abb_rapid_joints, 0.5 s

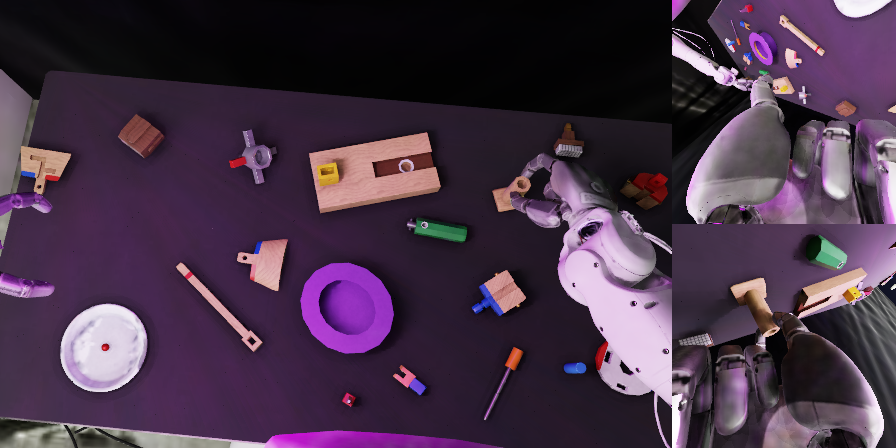R joints 56 -49 20 79 -85 -4 -25, 565 -211 67, 23 44 -87, -88 47 1, 24, tips -45 -80 197, -43 -113 199, -24 -78 97, -4 -79 90, 16 -86 80. L joints 92 -109 0 106 -66 35 1, 341 427 260, -4 -54 -84, 89 36 -28, 98, tips -58 48 196, -61 164 193, -24 82 99, -5 83 92, 16 87 82. Camera 238 50 953, 26 3 -97, 11 -99 0
T_ROB_R: MoveAbsJ [56.2,-48.6,19.8,79.4,-85.1,-4.5,-25.0], vmax, fine, tool0;
T_ROB_R: g_MoveTo 23.7;
T_ROB_R: Set_thumb [-44.9,-79.7,197.5];
T_ROB_R: Set_index [-43.4,-113.1,198.6];
T_ROB_R: Set_middle [-24.5,-78.1,96.7];
T_ROB_R: Set_ring [-3.5,-79.3,90.3];
T_ROB_R: Set_little [15.7,-86.0,80.0];
T_ROB_L: MoveAbsJ [92.0,-109.2,0.0,106.3,-65.9,34.7,0.9], vmax, fine, tool0;
T_ROB_L: g_MoveTo 98.0;
T_ROB_L: Set_thumb [-57.5,48.2,195.7];
T_ROB_L: Set_index [-60.7,163.8,193.3];
T_ROB_L: Set_middle [-24.4,81.7,99.0];
T_ROB_L: Set_ring [-4.7,82.8,92.3];
T_ROB_L: Set_little [15.7,87.2,81.8];

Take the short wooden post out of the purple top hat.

T_ROB_R: MoveAbsJ [56.1,-48.6,19.8,79.5,-85.1,-4.8,-25.2], vmax, fine, tool0;
T_ROB_R: g_MoveTo 37.4;
T_ROB_R: Set_thumb [-47.7,-74.6,199.1];
T_ROB_R: Set_index [-44.5,-116.3,199.4];
